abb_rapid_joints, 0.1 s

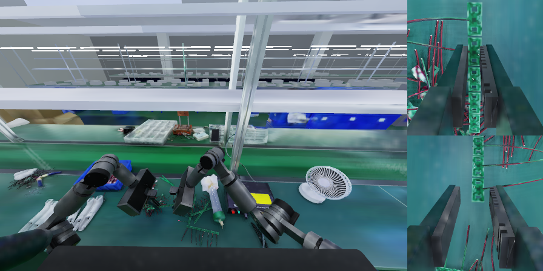R joints 151 -117 -120 -62 36 102 -33, 408 138 97, 1 47 -88, 100 -3 0, 19. L joints -117 -70 132 -129 -53 111 22, 412 225 65, -2 -34 -94, -100 3 1, 8. Torso joints 533. Base. Camera 138 2 638, 84 1 -54, 1 -100 0
T_ROB_R: MoveAbsJ [150.9,-117.1,-119.9,-62.1,35.7,101.7,-33.4], vmax, fine, tool0;
T_ROB_R: g_MoveTo 18.6;
T_ROB_L: MoveAbsJ [-117.1,-70.1,131.5,-128.6,-53.0,111.2,22.0], vmax, fine, tool0;
T_ROB_L: g_MoveTo 7.7;
Set_torso [533.1];
Set_base [0.0,0.0,0.0];

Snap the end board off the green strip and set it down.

T_ROB_R: MoveAbsJ [150.9,-117.4,-120.2,-60.7,35.5,100.3,-33.7], vmax, fine, tool0;
T_ROB_R: g_MoveTo 12.9;
T_ROB_L: g_MoveTo 0.0;
